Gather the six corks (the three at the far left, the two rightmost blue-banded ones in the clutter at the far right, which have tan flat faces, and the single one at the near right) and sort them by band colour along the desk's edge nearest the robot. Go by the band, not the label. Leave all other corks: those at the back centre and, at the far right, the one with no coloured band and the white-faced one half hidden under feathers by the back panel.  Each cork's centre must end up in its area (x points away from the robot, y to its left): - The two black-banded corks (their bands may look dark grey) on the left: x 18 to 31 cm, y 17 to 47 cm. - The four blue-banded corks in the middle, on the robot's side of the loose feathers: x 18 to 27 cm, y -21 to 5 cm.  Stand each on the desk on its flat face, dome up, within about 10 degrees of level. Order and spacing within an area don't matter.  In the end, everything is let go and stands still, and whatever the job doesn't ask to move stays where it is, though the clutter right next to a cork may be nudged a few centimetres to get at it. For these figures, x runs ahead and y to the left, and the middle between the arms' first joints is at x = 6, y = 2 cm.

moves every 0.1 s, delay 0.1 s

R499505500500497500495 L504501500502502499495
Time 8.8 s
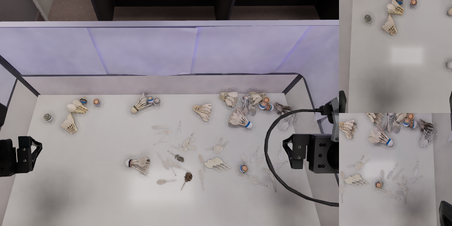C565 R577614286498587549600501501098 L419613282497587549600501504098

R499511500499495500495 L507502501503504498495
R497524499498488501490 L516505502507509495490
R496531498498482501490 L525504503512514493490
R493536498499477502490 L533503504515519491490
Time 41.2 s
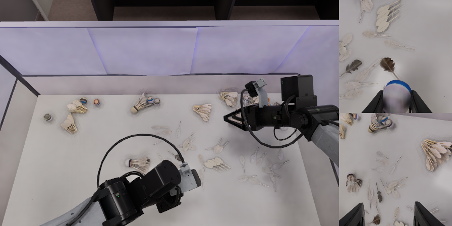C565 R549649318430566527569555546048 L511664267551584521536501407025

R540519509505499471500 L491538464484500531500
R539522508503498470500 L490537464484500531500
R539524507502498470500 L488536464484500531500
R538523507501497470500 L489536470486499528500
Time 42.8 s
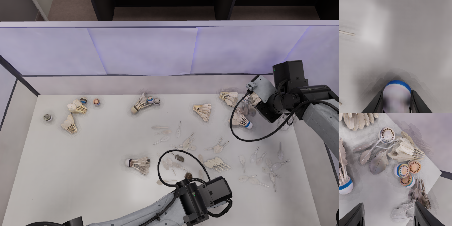C565 R585664334515591539567462564048 L520686255513599500534495406025

R520513501494495483500 L492514494497499505500
R516512501495496487500 L492514494497499505500
R514513503496496489500 L492514494497499505500
R512514503496497491500 L492514494497499505500
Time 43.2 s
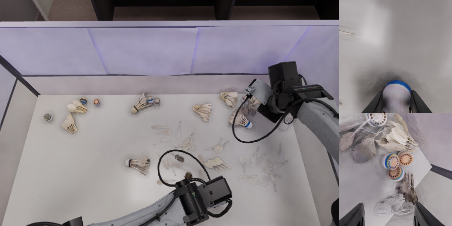C565 R589666335525589537558455568048 L520686255513599500534495406025

R511513501496498493500 L492513494498499505500
R510513500496499494500 L492513494498499505500
R509514500496499495500 L492513494498499505500
R510516500496499496500 L492513495498499505500
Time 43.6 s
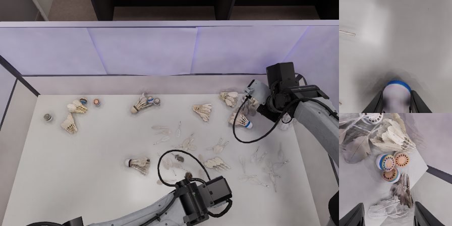C565 R591668337528588538555452569048 L520686255513599500534495406025

R509515498496500497500 L492513495498500505500
R507513497496500497500 L492513494498500505500
R506512495495500497500 L492513494498500505500
R506512494495500497500 L492513494498500505500
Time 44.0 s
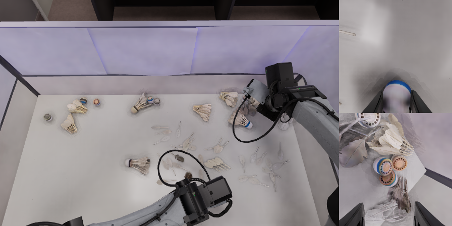C565 R591669338528587540554451569048 L520686255513599500535495406025

R507512493494500498500 L492513494498500505500
R507512493495500498500 L492513495498500505500
R506512493495500498500 L492513495498500505500
R506512493495500498500 L492512494498500505500
R506512492494501498500 L492513494498500505500
R506512492494501498500 L492513495498500504500
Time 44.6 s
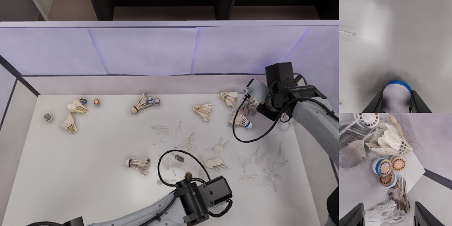C565 R591669339529587540554451569048 L520686255513599500535495406025

R506512492494501498500 L492513495498500504500
R506512492494501498500 L492513494498500504500
R506512492494501498500 L492513494498500504500
R506512492494501498500 L492513494498500505500
R505510493495501498500 L492513494498500504500
R505506495497500499500 L492513495498500504500
R504501496 L492513495498500505500
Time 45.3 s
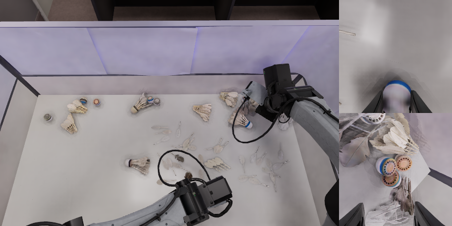C565 R591672338530588537553453570048 L520686255513599500535495406025

R503500497 L492513495498500505500
R502500497 L492513494498500505500
R501500497 L492513495498500504500
R501500497 L492513495498500504500
R501500497 L492513494498500504500
R501500498 L492513494498500504500
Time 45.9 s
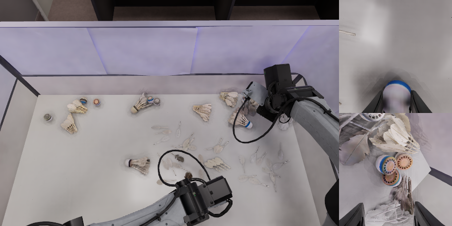C565 R592672337530588536553453571048 L520686255512599500535495406025

R501499498 L492513495498500504500
R501498499 L492513495498500504500
R500498499 L492513495498500504500
R500498500 L492513495498500504500
R500497500 L492513494498500504500
R502500500 L492512495498500504500
R505503501500501500500 L493511495498500504500
R510510502500502501500 L494510496498500503500
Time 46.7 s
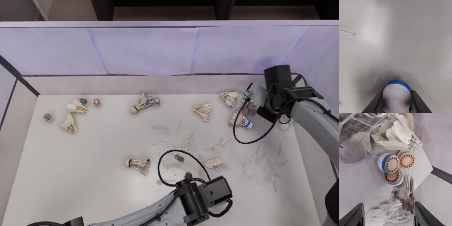C565 R593673337530589535553454571048 L520686255513599500535495406025

R514516504500503502500 L495508497499500503500
R515525506500503502500 L496506497
R513530508500502502500 L497505498499500502500
R506527508 L497505498
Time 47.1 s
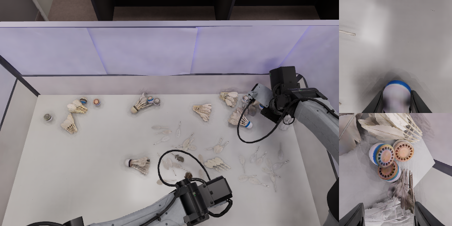C565 R599677337532589533556454569048 L520686255512599500535495406025

R502522510 L498503498
R500517511 L498503499500500501500
R500516510 L499502499
R500514508
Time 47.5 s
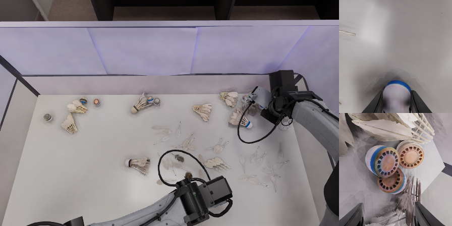C565 R600683339532589533556454569048 L520686255512599499535495406025

R500513507 L499501500
R500513507
R500514506 L500501500
R499513506
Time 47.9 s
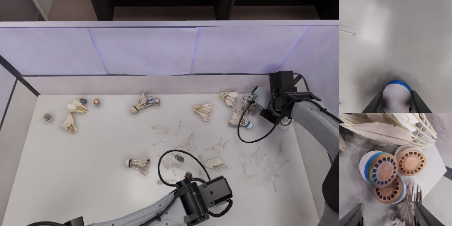C565 R601685340532589534556454569048 L520686255512599499535495406025

R499511506
R498509506
R498508505
R498508504
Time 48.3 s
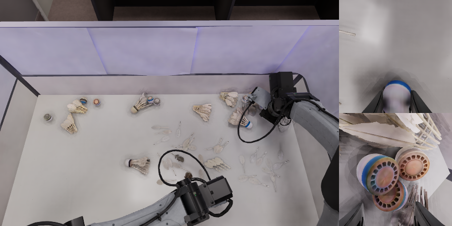C565 R601686341532589534556454569048 L520686255512599499535495406025

R498508504
R498508503
R497508503
R497508503
R498508503
R498508503
R497508503
R497508503
R497508503
R497508503
R497508503
R498508503
R498508502
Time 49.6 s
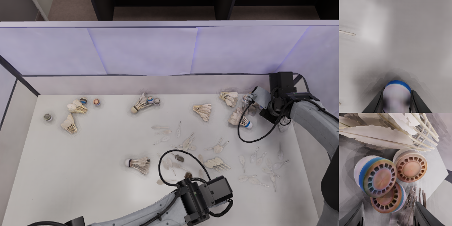C565 R601686341532588535556453568048 L520686255512599499535495406025

R498508501
R498508501
R498508501
R498508501
R499508501
R499508501
R499507500
R499508500
R498508500
R499508500
R499508500
R499508500
R499508500
R499508500
R499507499
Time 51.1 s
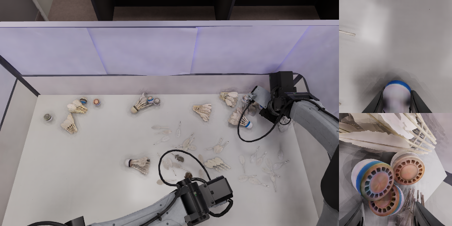C565 R601686342531588535556453568048 L520686255512599499535495407025

R499508499
R499507498
R499507498
R499507499
R499507499498499501500
R498507500498498501500
R498507499498497501500
R499507498498497501500
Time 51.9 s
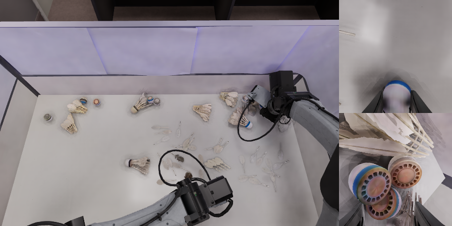C565 R601686343531588536555453569048 L520686255512599499535495407025

R499507498498498501500
R499507498
R499507497
R499507497
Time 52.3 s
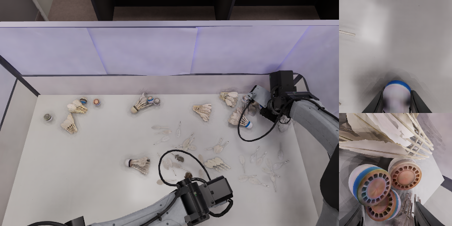C565 R601686343531588536554453570048 L520686255512599499535495406025

R499507497
R499507497
R499507497
R499507497
R499507497
R499507497
R499507497
R499507497
R499507497
R499507497
R499507497
R499507497
R499507497
R499507497
R499507497
R499507497
R499507497
R499507497
R499507497
R499507497
R499507497
R499507497
R499507497
R499507497
R499507497
R499507497
R499507497
R499507497
R499507497498500501495 L500500500500500499518
R499507497498500501495 L500500500500500499518
R499507497498500501490 L499498500500500499512
R500506497498500501490 L498493501
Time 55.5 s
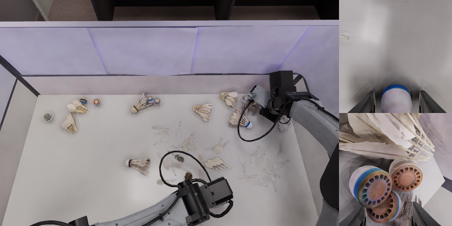C565 R601687343530588536554453570041 L520688255511599499535495406042

R500506497498500501490 L498493501
R500505496498500501490 L498493501
R501504496498500500490 L498493501
R501503496498500500490 L498493501
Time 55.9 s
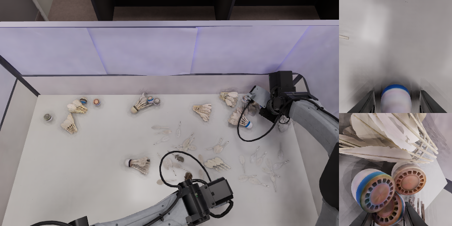C565 R601687343529589536554454570028 L520688255511599499535496406042

R501503496498500500490 L498493501
R501503496498500500495 L498493501
R501503496499500500495 L498493501
R500496496499500500495 L497488501
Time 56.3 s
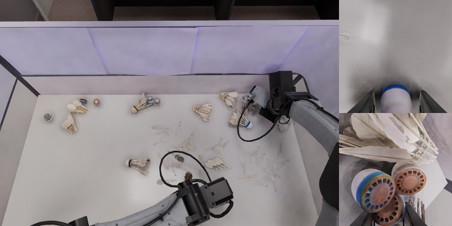C565 R601687343529589536554454570028 L520688255511599499535496406042

R500490495499500500505 L495482501
R498474493 L492468500
R497457493 L488453499
R495439491 L485439500
R494423492 L483425501501500495500
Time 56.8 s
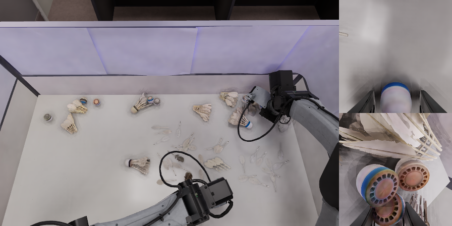C565 R600686341529590532554457572028 L519687254508600498535495406042

R495429495504501500500 L489428502502500493508
R489432492504503504500 L488428506505499487508
R482440487502504508500 L485435511506499483505
R471449481499506514500 L479442517508499478500
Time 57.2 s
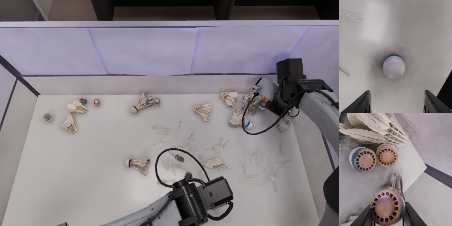C565 R600672341527591531557458571028 L515676253512599500535496406050

R461453477498508519500 L482444524511498473500
R455457474497510523500 L488444527513499468500
R453459473497511525500 L495444527514499465500
R452459472497512527500 L498444528515500464500
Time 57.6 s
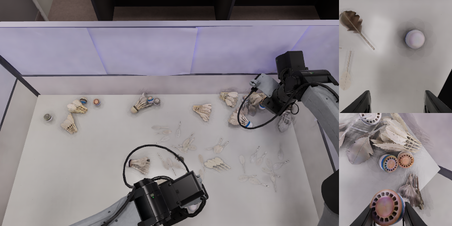C565 R589667337512596524569475568028 L505670259529595508538496408051

R452459473497512527500 L499443528516500464500
R451457473498512527500 L498442528516501464500
R450455475498512527500 L497441527517501464500
R449455475498511528500 L497439527517501463500
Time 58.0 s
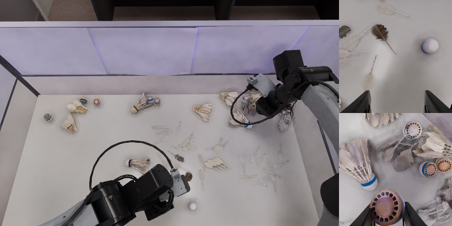C565 R577664330490598516580498560028 L499665265551584519541496409051

R450456474498511528500 L496438526518501463500
R450458474498511528500 L496436526518501463500
R450460472497511528500 L495435525519502463500
R449461474497511529500 L494433524520502463500
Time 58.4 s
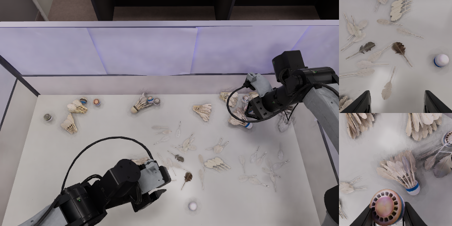C565 R564659324467594512583523550028 L494660272569567529543494410051

R449461477498511529500 L492432523521502463500
R450460479498512529500 L491431521522502464500
R450458480499511529500 L490429521522502464500
R449457482500511530500 L489427520522501463500
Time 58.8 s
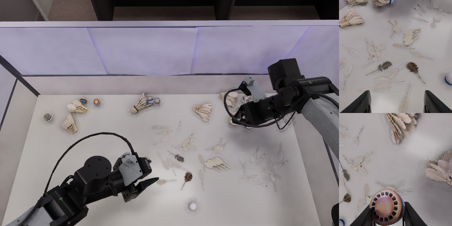C565 R551655317447584509580547537028 L489655280581544537545494411051

R450457482500511530500 L487426519522501463500
R450456483500511530500 L488429517522501465500
R451455485501511530500 L488435515521501467500
R451455486501511530500 L495442511519502473500
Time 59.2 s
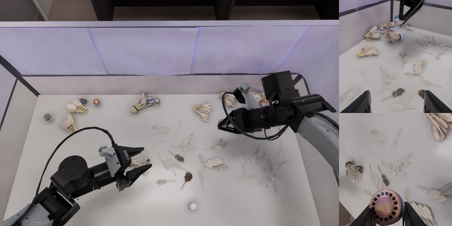C565 R538652310429570510570568522028 L485647287588517544546492412051

R452453487502511531500 L500447508517502477500
R452452488502511531500 L504450504515502483500
R453450489503512531500 L504455502513502487500
R453448490503512532500 L502456501512502490500
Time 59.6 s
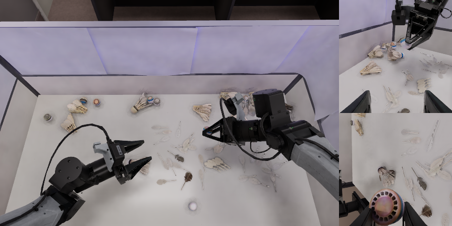C565 R525650303416552515554584508028 L486645290589504545545492411051

R454445491504512532500 L500459501511501491500
R456443491504512533500 L498463499510501492500
R458441493505513532500 L498466499509501493500
R472444498507511526500 L498468499508501494500
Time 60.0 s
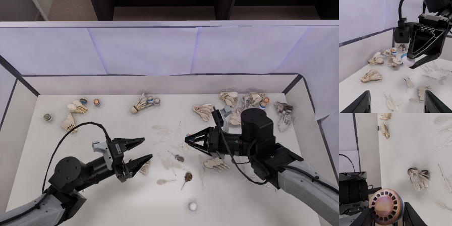C565 R512648297408533520533594496028 L487642291589500545545493411051

R476443500508512524500 L498468499508501494500
R479448500507511523500 L498468499508501494500
R480455497505511521500 L498468499508501494500
R485462497505508517500 L498468499508501494500
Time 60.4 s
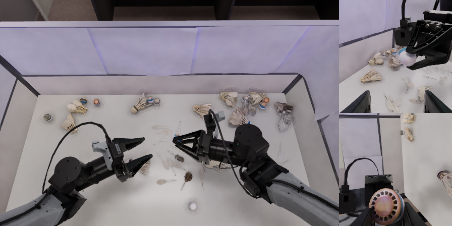C565 R503640294405516527514599493028 L487642291589500545545493411051

R489469501505508515500 L498468499508501494500
R491473502505507513500 L498470498508501495500
R490477500505506511500 L498475497507500496500
R490477498505505510500 L498482498505500497500
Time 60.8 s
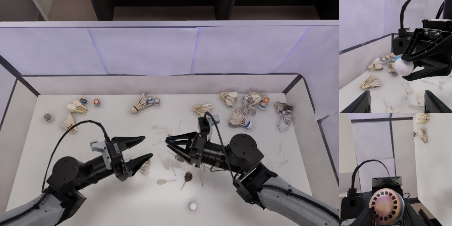C565 R499639295405510531507599491028 L487637291590495544543495410051

R493476499506505509500 L498490499503500498500
R494478500506505508500 L498493500
R495480501506504507500 L499493499
R496481501505503506500 L499494500
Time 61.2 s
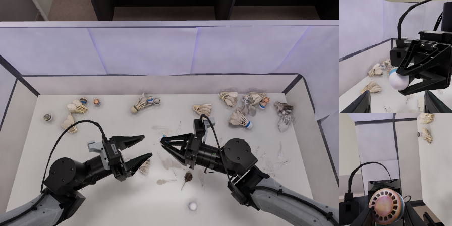C565 R497639295406507533504600491028 L487636290590493543543496410051

R497479500506503506500 L499495500
R498476500506503506500 L499495500
R499474499507502506500 L499495500
R499475499506502505500 L499495500
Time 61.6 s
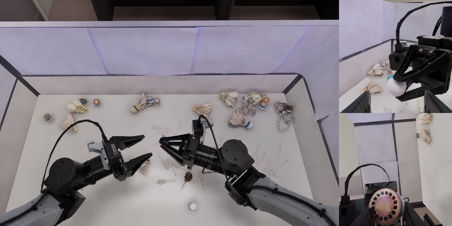C565 R496640295406507534504599491028 L487636290590493543543496410051

R500475499506502505500 L499495500
R500476499506502505500 L498495500
R500476499506502505500 L499495500
R499476499506502505500 L499495500
R500476499506502505500 L499496500
R500476499506502505500 L499496500
R500476499506502505500 L499495500
R500476499506502505500 L499496500
R500476499506502505500 L499496500
R500477499506502505500 L499496500
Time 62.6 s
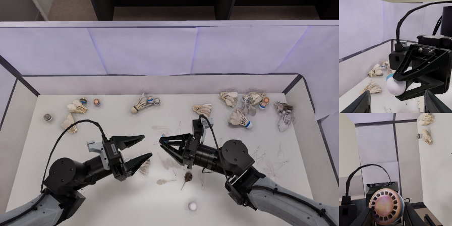C565 R496640295406505535503600492028 L487636290590493543543497410051

R500479498505501504500 L499496500
R501482498504501503500 L499496500
R501484498503500503500 L498496500
R501486498503500502500 L499496500
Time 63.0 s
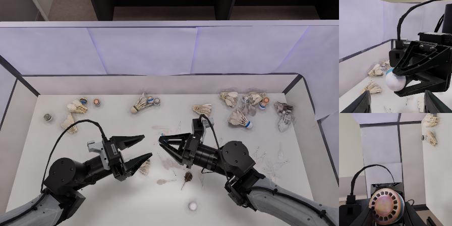C565 R496638295407503536501600494028 L487635290590493543543497410051

R500487498503500502500 L499497500
R501487498503500502500
R501487498503500502500
R501487498503500502500
R501488498502500502500
R501488498502500502500
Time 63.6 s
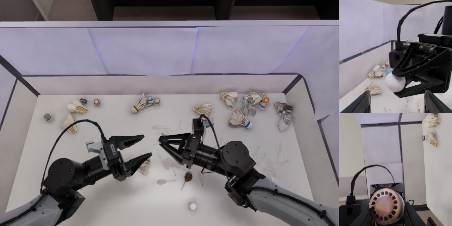C565 R496637295407503536501600494028 L487634290590492543543497410051

R500489498
R500491499
R500492499
R500492499
R500492499
R500492499
R500493499
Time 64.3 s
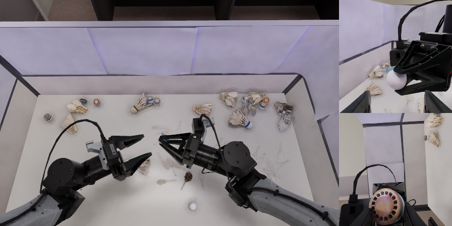C565 R496636295407502536500600495028 L487634290590492543543497410051

R500494499
R500497500
hold
hold
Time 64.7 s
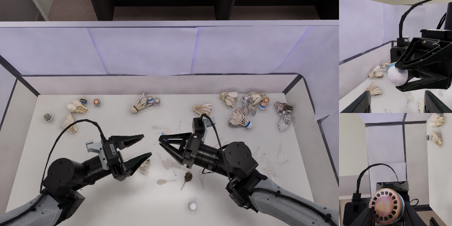C565 R496635295407501536499600495028 L487634290590492543543497410051

hold
L502500501501501499500
L505500502501501497500
L511500504503503494500
L516504506503505492500
L518507506502505493500
L516504504502504494500
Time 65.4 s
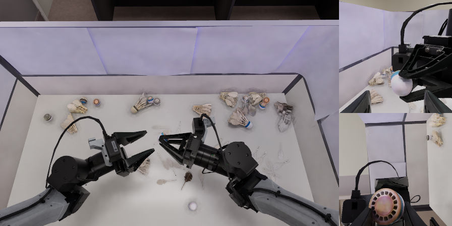C565 R496635295407501536499600495028 L490635294590486542542497409051

L514499501503503495500
L511500498502503496500
L510505499
L510509500
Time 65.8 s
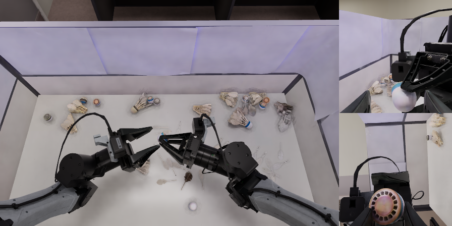C565 R496635295407501536499600495028 L493632295590479539540500408051

L513510501
L511511500
L510513501497501501500
L509514501497500502500
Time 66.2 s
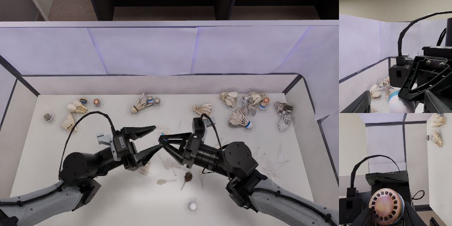C565 R496635295407501536499600495028 L495631295590478538539500408051

L508514501497500502500
L506514501497500502500
L505515502496500502500
L504515502496500502500
